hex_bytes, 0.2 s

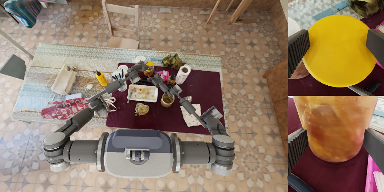R 71 1218 650, -41 44 80, 89 0 46, 67. L 53 1138 692, 41 72 56, 81 0 -59, 68. Camera 1271, 1 94 33, 100 -1 0

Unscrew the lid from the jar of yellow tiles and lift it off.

8008008008008008001E77FC7E97F993E7FC6C41A1
